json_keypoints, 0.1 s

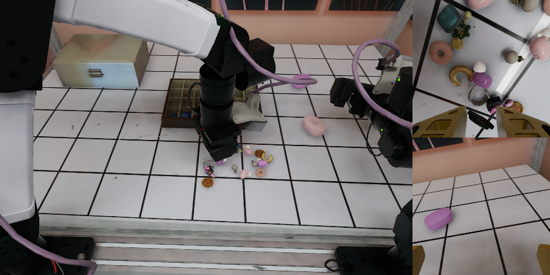R 362 -337 101, 97 -11 -22, -13 -98 -11, 93. L 211 -1 52, 1 -1 -100, -90 -44 0, 19. Camera -151 4 468, 69 3 -72, 3 -100 -1
{"right": {"points": [245.5, -324.3, 127.6, 369.3, -281.6, 106.8, 354.1, -392.8, 94.4]}, "left": {"points": [210.0, -0.2, 172.0, 193.3, -9.6, 51.9, 228.6, 7.8, 52.1]}}

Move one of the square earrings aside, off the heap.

{"right": {"points": [245.4, -324.3, 127.5, 369.3, -281.5, 106.9, 354.1, -392.8, 94.4]}, "left": {"points": [207.8, 3.0, 188.4, 191.7, -6.1, 68.3, 225.7, 10.6, 68.5]}}
